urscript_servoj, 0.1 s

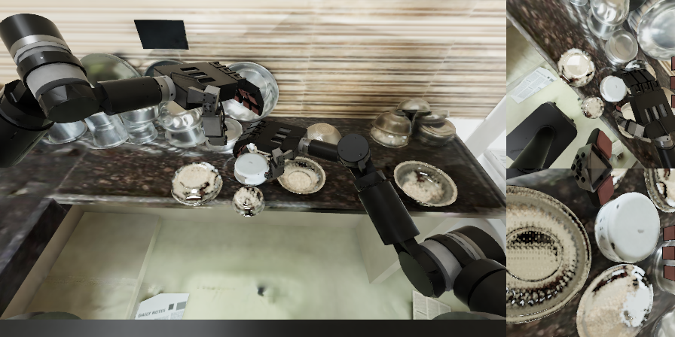R joints 147 -97 -109 -53 -111 -46 122, 669 -33 58, -35 79 -51, 92 17 -36, 108, tips -34 86 166, 41 201 219, 38 228 195, 37 246 163. L joints -8 73 145 94 -57 -65 149, 564 77 306, -21 -80 -56, -90 -6 43, 117, tips -34 -91 164, 57 -218 211, 52 -244 186, 48 -260 152. Torso joints 76. Base. Camera 110 1 685, 66 1 -75, 0 -100 -1
servoj([2.5708, -1.6925, -1.9083, -0.9260, -1.9358, -0.8043, 2.1235]) # right
rq_move(20) # right
set_thumb([-0.034, 0.086, 0.166]) # right
set_index([0.041, 0.201, 0.219]) # right
set_middle([0.038, 0.228, 0.195]) # right
set_ring([0.037, 0.246, 0.163]) # right
servoj([-0.1439, 1.2756, 2.5335, 1.6352, -0.9974, -1.1268, 2.6067]) # left
rq_move(10) # left
set_thumb([-0.034, -0.091, 0.164]) # left
set_index([0.057, -0.218, 0.211]) # left
set_middle([0.052, -0.244, 0.186]) # left
set_ring([0.048, -0.260, 0.152]) # left
set_torso([0.076])
set_base([0.000, 0.000, 0.0000])

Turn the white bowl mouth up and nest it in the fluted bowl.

servoj([2.5663, -1.6904, -1.9112, -0.8989, -1.9033, -0.7907, 2.0819]) # right
set_thumb([-0.033, 0.086, 0.167]) # right
set_index([0.044, 0.200, 0.219]) # right
set_thumb([-0.033, -0.091, 0.164]) # left
set_base([0.000, 0.000, 0.0002])
